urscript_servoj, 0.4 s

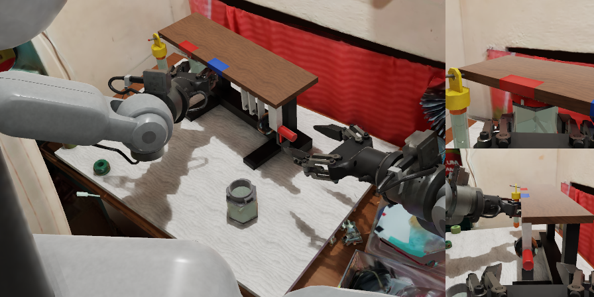R joints 24 -9 -81 121 72 7 -19, 462 -200 168, 67 70 -26, 72 -69 0, 72. L joints 144 67 -86 -94 -106 -21 -54, 704 7 159, 96 -16 -22, -16 -99 0, 52. Camera -123 -199 736, 69 16 -70, 12 -99 -12
servoj([0.4242, -0.1519, -1.4101, 2.1151, 1.2559, 0.1265, -0.3284]) # right
rq_move(50) # right
servoj([2.5063, 1.1756, -1.5051, -1.6353, -1.8511, -0.3706, -0.9500]) # left
rq_move(107) # left

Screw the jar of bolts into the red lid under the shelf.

rq_move(48) # right
servoj([2.5170, 1.2214, -1.5218, -1.6187, -1.8735, -0.3788, -1.0464]) # left
rq_move(127) # left
